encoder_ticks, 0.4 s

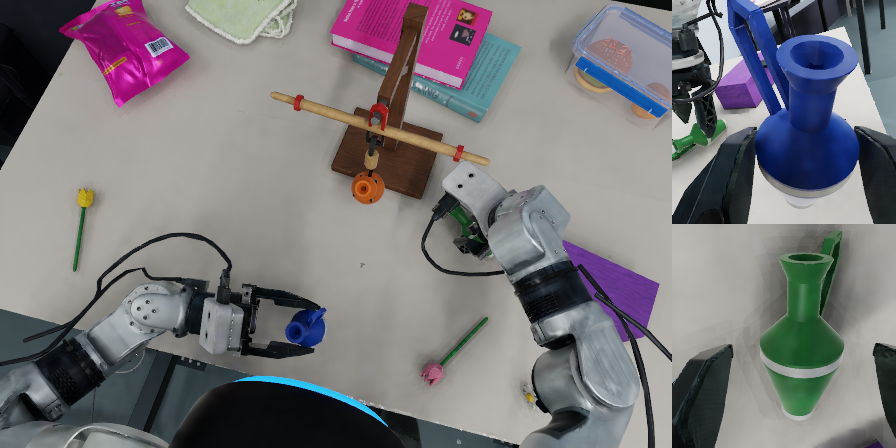R joints -74 -39 55 27 17 59 50, 382 -139 44, 26 16 -95, 81 -57 13, 61. L joints 2 62 -20 -22 -33 -28 -47, 171 45 134, 13 -99 -6, -94 -10 -31, 42. Camera 88 -9 693, 36 9 -93, 25 -97 0
1210,1608,2670,2358,2241,2723,2611,61,2072,2749,1820,1796,1668,1728,1512,42

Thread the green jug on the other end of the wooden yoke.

1223,1638,2677,2418,2229,2681,2601,62,2072,2749,1820,1796,1668,1728,1512,28
